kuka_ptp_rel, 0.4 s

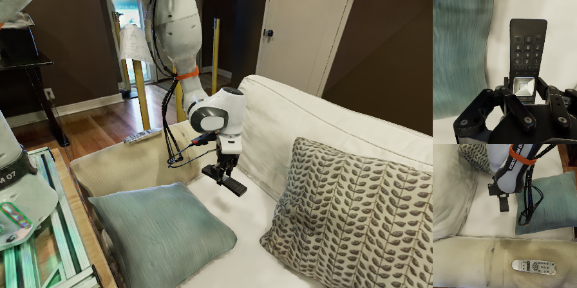R joints 6 53 -10 -114 24 163 57, 542 -75 285, -3 -2 -100, 99 16 -4, 47. Camera 114 -491 843, 56 61 -56, 76 -65 5

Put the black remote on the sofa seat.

PTP_REL {A1 -3.70, A2 5.69, A3 0.59, A4 5.25, A5 -0.39, A6 0.25, A7 -2.74}
GRIP(6.7)
